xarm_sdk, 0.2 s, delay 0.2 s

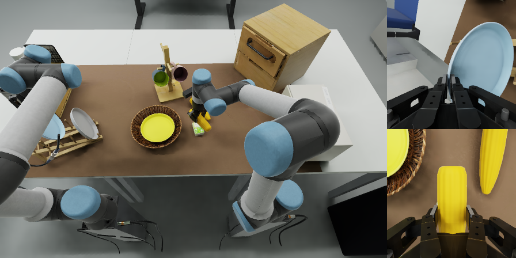R 423 -77 124, -1 0 -100, 57 -82 0, 39. L 348 648 303, -27 55 -79, 31 -73 -61, 5. Camera -193 -9 1022, 52 -3 -85, -4 -100 1
right.set_servo_cartesian([422.7, -76.8, 124.0, -179.9, 0.3, 34.5])
right.set_gripper_position(389)
left.set_servo_cartesian([347.7, 648.4, 302.6, -142.5, 1.3, 24.2])
left.set_gripper_position(47)

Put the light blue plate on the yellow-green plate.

right.set_servo_cartesian([422.7, -76.8, 124.1, -180.0, 0.3, 34.5])
right.set_gripper_position(3)
left.set_servo_cartesian([341.7, 659.2, 327.5, -156.9, 2.6, 20.0])
left.set_gripper_position(5)
